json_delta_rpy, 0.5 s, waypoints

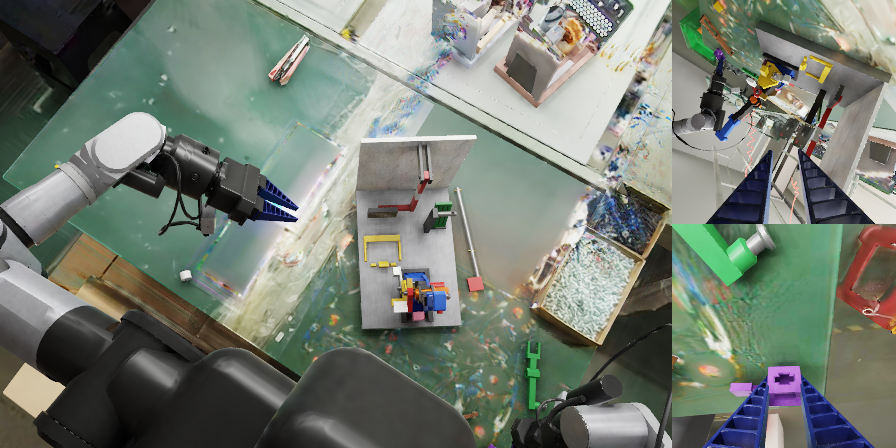R 186 -348 25, -25 2 -97, -10 -100 1, 30. L 316 240 229, 19 -83 -52, 72 48 -50, 27. Camera 118 25 1130, 24 15 -96, 53 -85 0

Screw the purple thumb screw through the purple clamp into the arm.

{"right": {"position": {"x": 0.9, "y": 0.5, "z": 22.9}, "grip": 0.00}, "left": {"position": {"x": 1.4, "y": 1.1, "z": 1.7}, "rotation": {"roll": -2.7, "pitch": 4.9, "yaw": 1.9}, "grip": 0.27}}
